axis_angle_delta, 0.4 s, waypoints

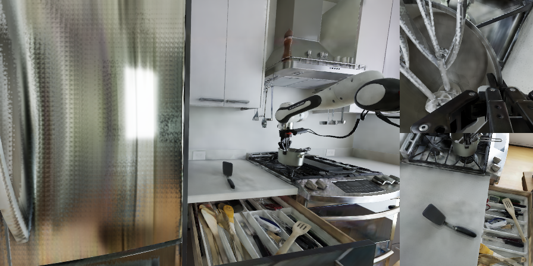R 623 -167 172, 1 -8 -100, -17 98 -8, 4. Camera -57 720 380, 94 -34 -9, -33 -94 3

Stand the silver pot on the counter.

position: 5.4 13.4 -1.1; rotation: 0.00 0.01 -1.00 19.1; gripper: 0.0
